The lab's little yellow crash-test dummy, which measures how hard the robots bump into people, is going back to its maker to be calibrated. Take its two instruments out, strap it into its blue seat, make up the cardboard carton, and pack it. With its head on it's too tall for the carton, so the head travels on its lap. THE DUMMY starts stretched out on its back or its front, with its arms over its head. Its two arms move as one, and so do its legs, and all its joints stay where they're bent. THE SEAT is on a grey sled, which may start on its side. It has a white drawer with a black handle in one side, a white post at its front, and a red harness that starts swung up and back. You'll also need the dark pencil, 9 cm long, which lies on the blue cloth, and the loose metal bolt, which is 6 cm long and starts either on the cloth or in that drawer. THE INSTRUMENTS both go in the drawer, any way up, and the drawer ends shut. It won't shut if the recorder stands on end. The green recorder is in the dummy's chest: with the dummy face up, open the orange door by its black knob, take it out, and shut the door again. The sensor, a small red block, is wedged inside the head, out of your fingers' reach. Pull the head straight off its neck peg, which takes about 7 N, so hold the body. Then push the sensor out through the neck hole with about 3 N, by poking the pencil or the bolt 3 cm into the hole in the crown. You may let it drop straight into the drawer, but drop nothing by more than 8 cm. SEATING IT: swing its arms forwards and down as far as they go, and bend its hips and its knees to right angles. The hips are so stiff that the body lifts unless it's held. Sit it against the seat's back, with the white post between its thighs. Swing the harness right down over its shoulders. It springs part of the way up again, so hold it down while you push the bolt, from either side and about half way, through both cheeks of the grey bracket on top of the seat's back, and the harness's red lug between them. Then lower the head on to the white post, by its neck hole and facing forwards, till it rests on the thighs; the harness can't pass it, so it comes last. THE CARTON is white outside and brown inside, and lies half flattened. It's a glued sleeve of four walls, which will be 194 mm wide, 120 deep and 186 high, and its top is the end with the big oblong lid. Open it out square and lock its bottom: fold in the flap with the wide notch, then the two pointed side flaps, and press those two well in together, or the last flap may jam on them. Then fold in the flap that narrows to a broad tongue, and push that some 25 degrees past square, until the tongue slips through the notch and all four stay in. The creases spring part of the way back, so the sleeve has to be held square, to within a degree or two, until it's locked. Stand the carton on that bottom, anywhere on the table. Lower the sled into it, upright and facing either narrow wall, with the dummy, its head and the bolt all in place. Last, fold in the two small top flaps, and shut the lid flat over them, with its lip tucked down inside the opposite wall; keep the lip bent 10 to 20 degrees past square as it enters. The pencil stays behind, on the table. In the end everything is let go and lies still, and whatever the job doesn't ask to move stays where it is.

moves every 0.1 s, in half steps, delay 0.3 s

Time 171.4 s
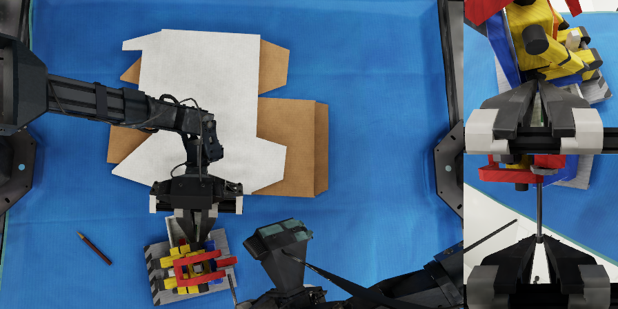C578 R507656222453588492584548524006 L491680246497548412400501504000

hold
hold
L503498501
L503496501
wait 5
L497490521
L495482540
L494444538497498499500
L499406534492492497500
L496382520489490496500
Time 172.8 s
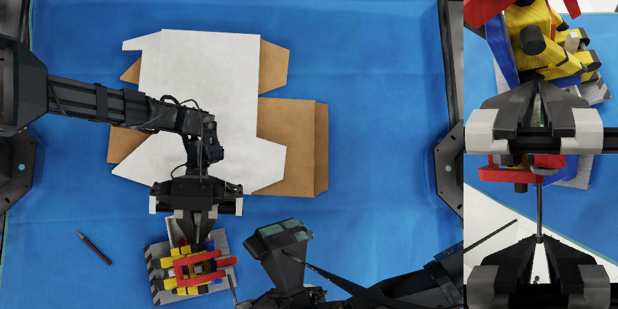C578 R507656222453588492584548524006 L490680247495548412400500505000

L492374511488490497500
L494382492488490497500
L493394477490492498500
L497430457493494499500
L497460444
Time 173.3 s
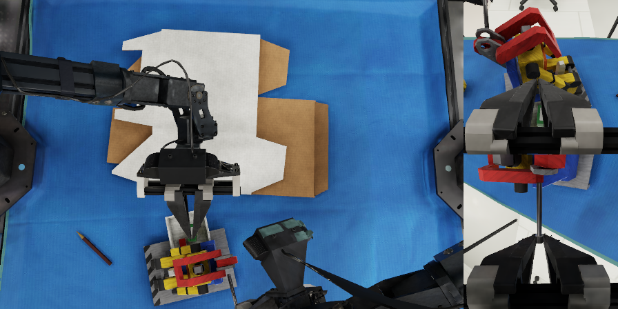C578 R507656222453588492584548524006 L489657250501541409400501499000

L501482455
L500502471
L501512484
L499524489
L497528493
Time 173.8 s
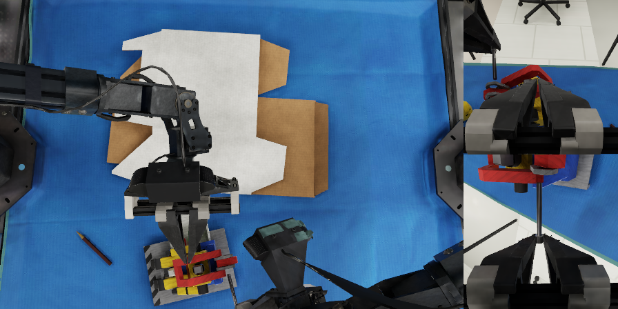C578 R507656222453588492584548524006 L489648241502539408400501498000

L496526495
L495524498
L494528501
L496530500
L496530500
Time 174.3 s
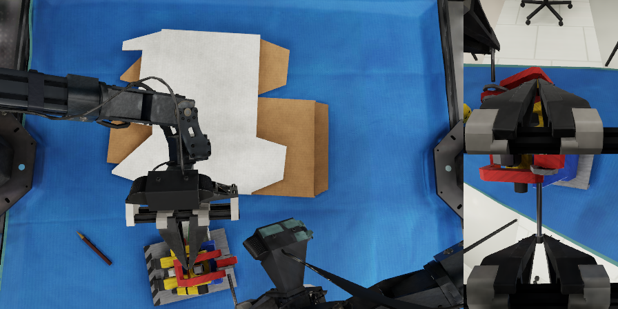C578 R507656222453588492584548524006 L489651240504538408400502497000

L494528501
L495530503
L497524504
L497520504
L500516504
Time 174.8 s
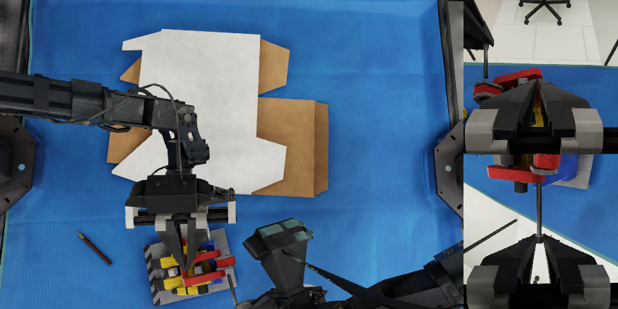C578 R507656222453588492584548524006 L488654239503538407400502498000

L499514503
L499514503
L497512504
L497510504
L499510503
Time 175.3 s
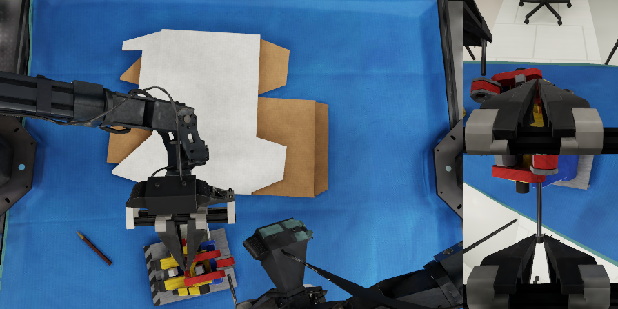C578 R507656222453588492584548524006 L488656239503538407400501497000

L499508503
L499508503
L499508503
L499510503
R502502504497502499495 L500510504
R502504508495506498495 L497508504
R499502512495506498495 L499508503
R498498514 L500508504
R498496510 L499508503
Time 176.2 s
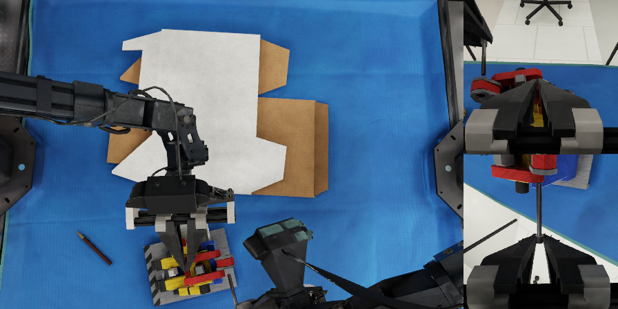C578 R507657222453588492585547523006 L488656239504537407400502497000

R500494504 L499508503
R500492500 L499508503
R500492500 L499508503
R500492500 L499508503
R500492500 L499508503
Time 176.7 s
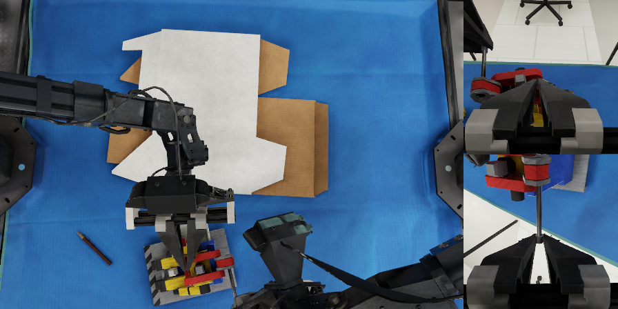C578 R507658223454588491586547520006 L488656239504537407400502497000

R501492502 L499510503
R501492502 L499508503
R501492502 L500510504
R500494500 L497508504
L499508503
L499508503
L499508503
L497510504
L499510503
L499510503
L499508503
L497508504
L499510503
L497508504
L499508503
R497498504 L499508503
R497496508 L500510504
R496498515 L499508503
R494498520 L499508503
R493500523 L499508503
R494502525 L499510503
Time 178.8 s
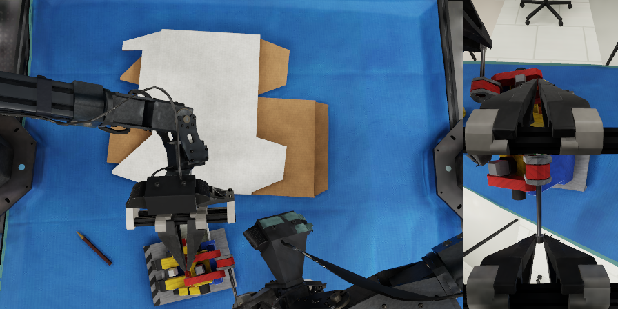C578 R507657223454588490586547521006 L488656239504537407400502497000

R495502522 L497510504
R497502512 L497508504
R499502512 L500508504
R498502514 L499510503
R498502514 L499508503
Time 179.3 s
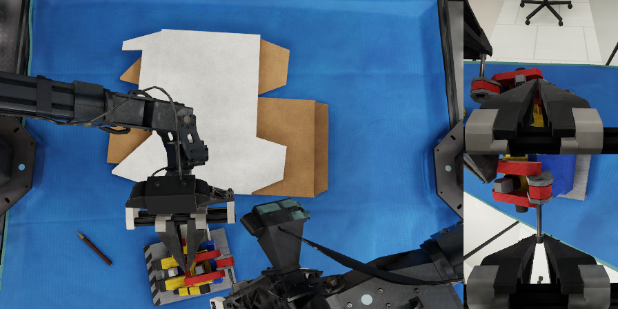C578 R505657228453588491586548520006 L488656239504537407400502497000

R498502514 L497508504
R496502515 L499508503
R497502512 L500508504
R497502512 L499508503
R498502514 L499510503
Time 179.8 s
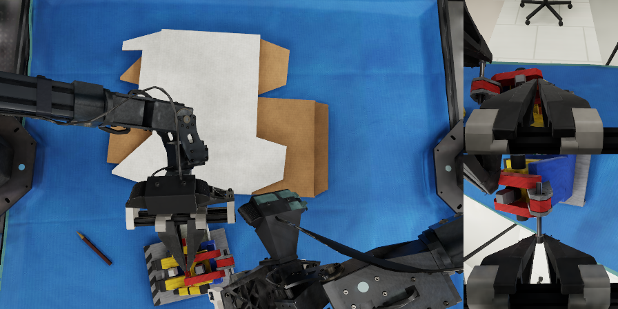C578 R505657231453588491586547520006 L488656239504537407400502497000

R498504514 L497508504
R498502510 L499510503
L497508504
L499510503
L499510503
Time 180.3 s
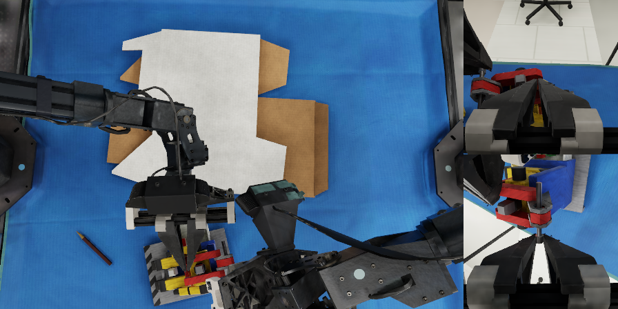C578 R504657233453588491586547520006 L488656239504537407400502497000

L499510503
L499508503
L499510503
L499510503
L499510503
L499508503
L497508504
L498508505
L497508504
L500508504
L499508503
L499506503
L499508503
L499508503
R499502498500500500514 L497508504
R498502501500502500513 L499510503
R499502498500500500510 L500510504
L499508503
L499508503
L497508504
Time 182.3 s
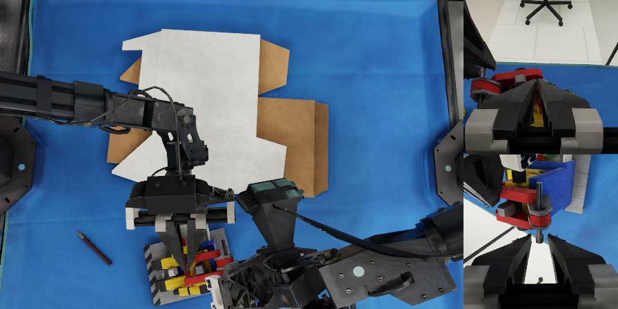C578 R504657234453588491586548520017 L488656239504537407400502497000

L500508504
L499498512
L498484519
R508484503 L499474530
R517470503 L501462539
R523456507 L505450551
R525450510501498502500 L506436559499498494500
R518462529510488506509 L508464549505496496500
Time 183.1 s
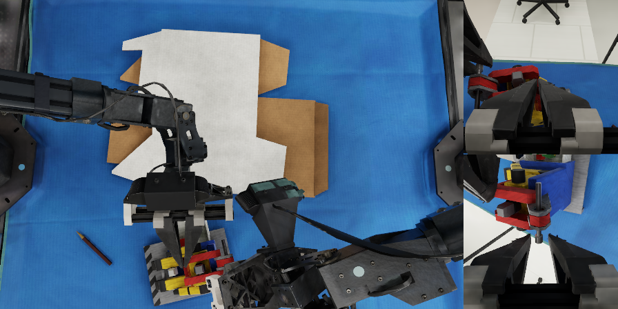C578 R505656234454588491586547520018 L487655242502539408400499497000

R509476547517478512509 L510494539510494497500
R504484563521474516513 L511514528515494499500
R500486573525474519509 L510524526517492498500
R503488572527474518505 L511530528517492498500
R504488567527472518500 L509536527516492501500
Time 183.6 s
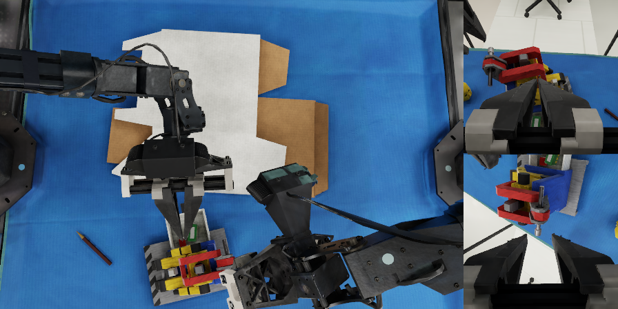C578 R508650239451587492582549531028 L488652250504542409400499495000

R507488565528472517500 L506536526517492503500
R508490563530472517500 L504542527517492503500
R512494561529474515500 L503540530515490504500
R515494559529474515500 L503540530515492504500
R517496558531474514500 L501540530515492504500
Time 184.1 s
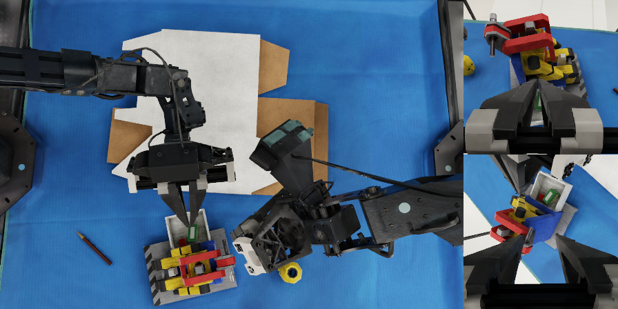C578 R509648255441580498564548560034 L489661256508555417400500490000

R516496557531474514500 L500538529515492504500
R519496553532474511500 L501536530516492501500
R521498552532476511500 L500538531514494502500
R522500549534476510500 L499538534514494502500
R523500547534476510500 L499536534514494502500
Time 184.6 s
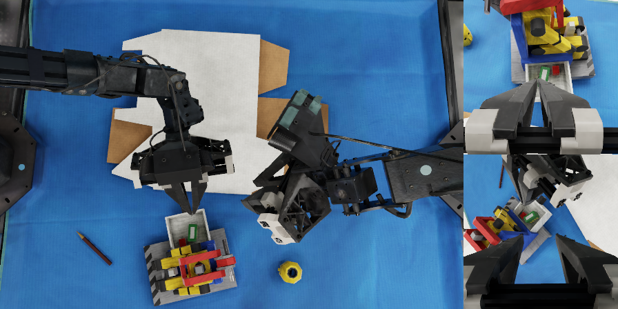C578 R513648268433574503544536582034 L489670261511565424401500486000

R515500531521484507500 L500522522510496502500
R515504526518486505500 L498520519510496502500
R517504525520486504500 L499518521509496500500
R514502524520488504500 L498518519509496500500
R509502518512492503500 L499510516507496501500
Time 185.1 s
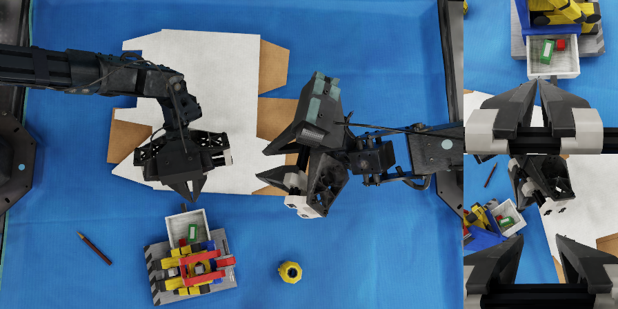C578 R517647277428569507528520594034 L489677266512572431401500483000

R509504514512492503500 L498510514
R509504514511492504500 L500510513504498500500
R511506514512492501500 L499510516504496500500
R511506513512492501500 L499510516505496502500
R511506513512492501500 L499510516505498502500
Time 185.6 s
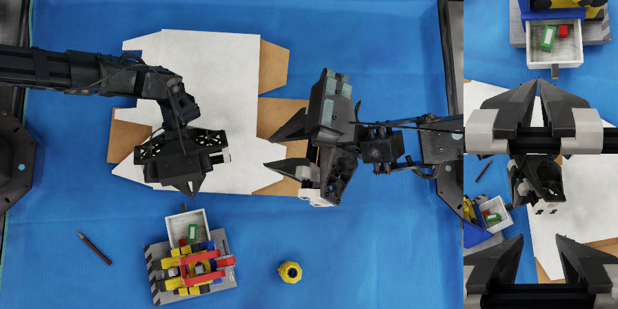C578 R519647281425566509520509598034 L489680269513575435402501482000

R508506512510494502500 L500508513
R506506508 L501504511
R502506504 L502500508
L501498506
R500504500 L502498504
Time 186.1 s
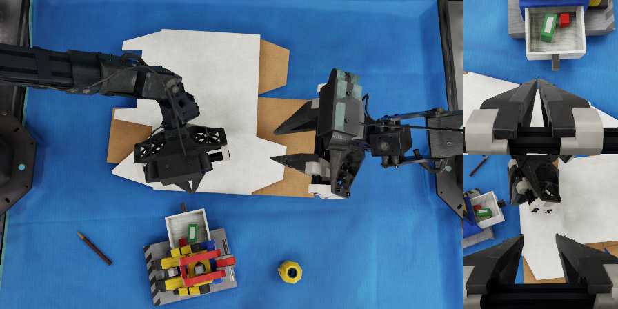C578 R521647283424564510514502599034 L488682270512577438402501482000

L503498505
R500506500 L502498504
R501504502 L502496504
R500504500
hold
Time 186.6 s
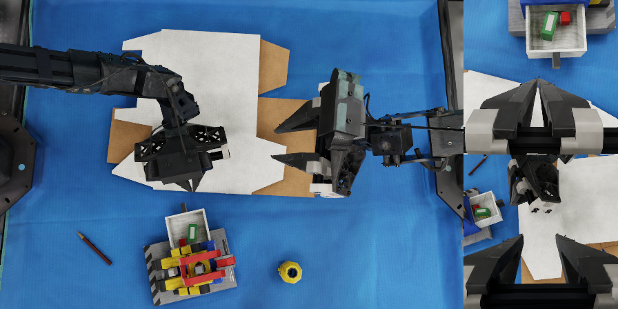C578 R521647283423564510514501599034 L488682271513577438402501481000

hold
R500504500
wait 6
R492512515512492503500 L505516487502498499500
R483520533527484505500 L508530471
R482526546536478505500 L506538453500498500500
R483528548538476504500 L502540439
R487530546538476504500 L501530433
R488528544538476504500 L503518432
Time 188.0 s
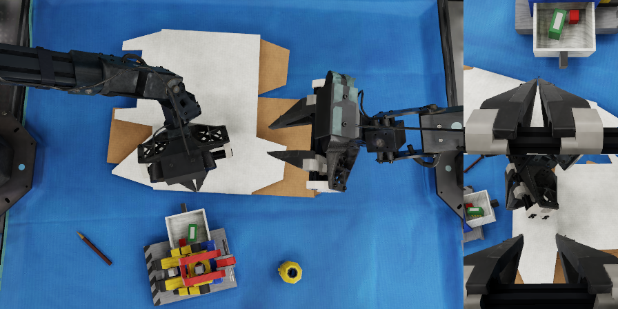C578 R519650288421561511506489599034 L491685269516577439402502478000

R490528543538478504500 L503512432
R493528541538478506500 L506508430
R497528539535480508500 L508508438
R498528541532482507500 L507506446
R502528541533482504500 L506504457
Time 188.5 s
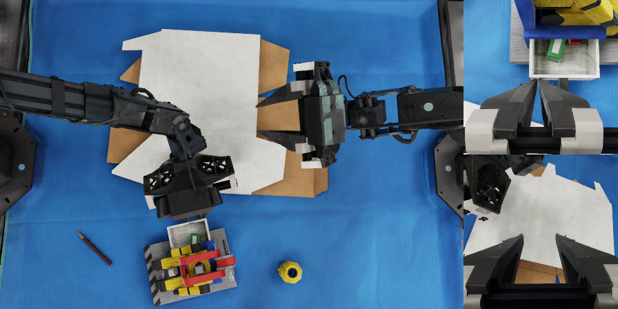C578 R516656297417555512486459590034 L492688257515577438402502478000

R506528539536480505500 L505504464
R507528537536478505500 L502504477
R509528533536478505500 L501504484
R512528534536480505500 L499504489
R516528532537480507500 L498504487
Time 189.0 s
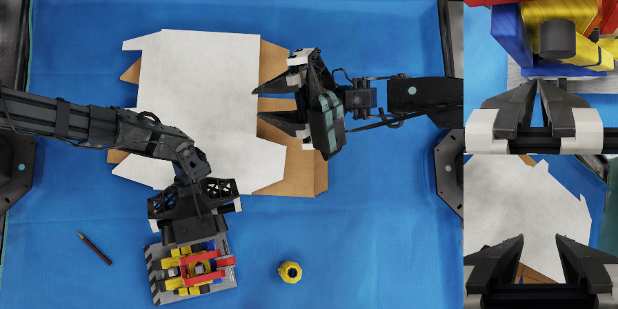C578 R516662305413549512475438574034 L494688250515577438402502478000

R519526531537480507500 L500502487
R521526530537480507500 L499504489
R524524526535482508500 L497504490
R526524525535482508500 L496504491
R519514515521490507500 L497502490
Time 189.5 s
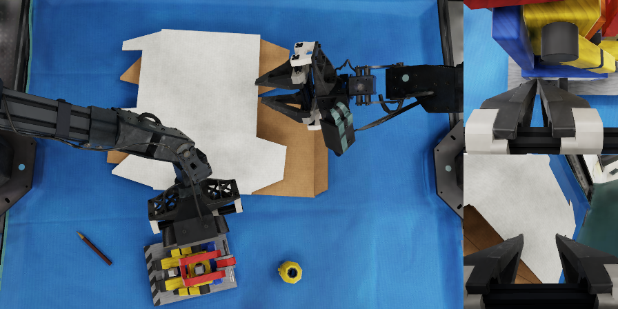C578 R519668313409541509467416544034 L494688249515577438402502478000

R520512513519492507500 L497500495
R520510508520490506500
R521512512520492506500
R518510509512496503500
R516508506511496504500
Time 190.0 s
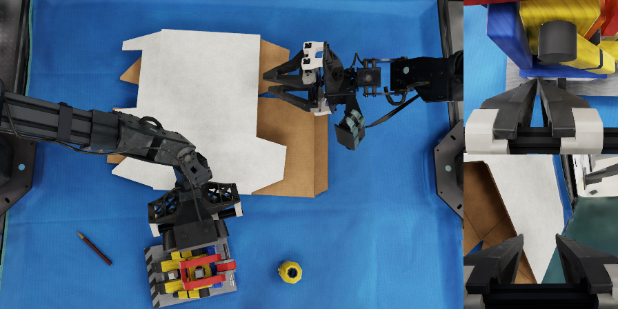C578 R522671317406534506468408521034 L494688248515577438402502479000

R515508504512496503500
R519506507513496505500
R519508507513496505500
R519506507513496505500
R512504503508498503500
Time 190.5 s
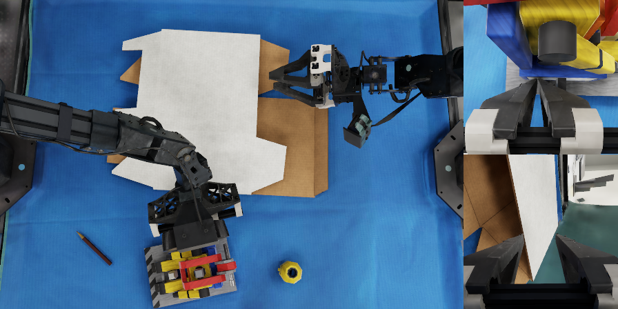C578 R525672319405530506471405508034 L494688248515577438402502479000

R511504499
R507504497
R507504497
R505502497
R505502497
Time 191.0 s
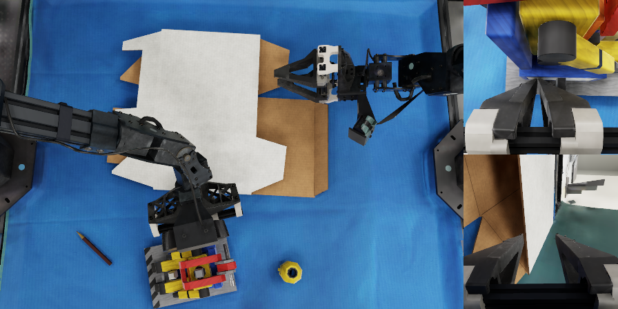C578 R527673320404527506473404501034 L494688248514577438402501479000

R504502498
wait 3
L497484526500498500500
L497466553503496501500
L522454560505484502514
L550452562509472505514
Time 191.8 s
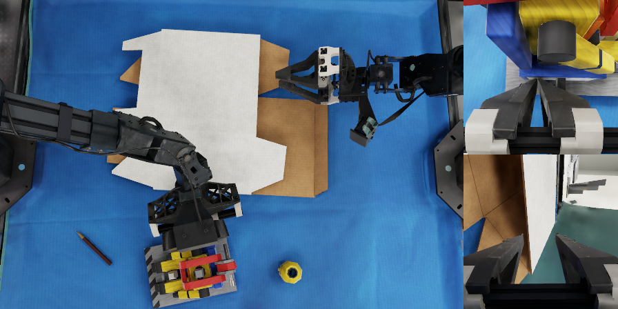C578 R527673320404527506473404502034 L493688248514577438402501480000

L554460543508476503510
L563462534510476502514
L576462532512470503514
L564470527512474501508
L566476521510472502515
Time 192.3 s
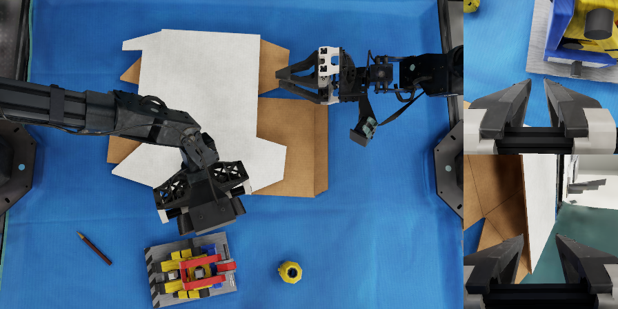C578 R527673320404527506473404502034 L500681256518581444406497466018

L575476517511468504514
L558484514509476500508
L558484505509476500515
L570480502509468500514
L581476492509460500508
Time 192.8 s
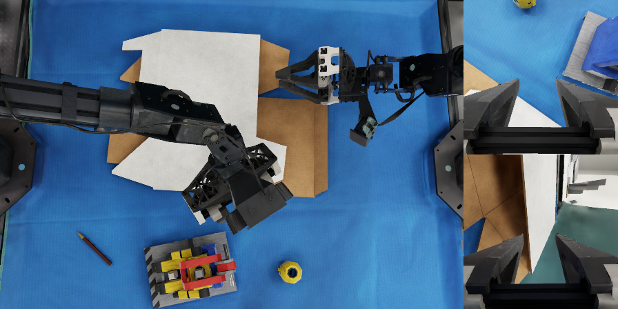C578 R527673320404527506473404502034 L513675260526585454417495445040

L579478484511460499500
L571480472511460499500
L566482466509460500500
L553490454509460500500
L543498446509460500500
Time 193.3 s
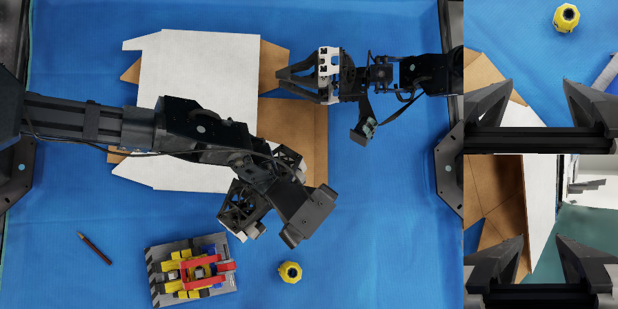C578 R527673320404527506473404502034 L526672257533589467437495422053

L529512440510464502500
L517518443510468502500
L510516457509478500500
L508514474508484498500
L506514484506486499500
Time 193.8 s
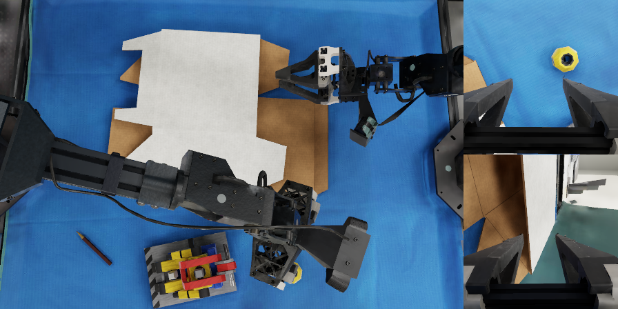C578 R527673320404527506473404502034 L532675244535592482464496407053

L505512487506488499500
L506510490505490497500
L506504490505492496500
L508500489503494496500
L510502493503494496500
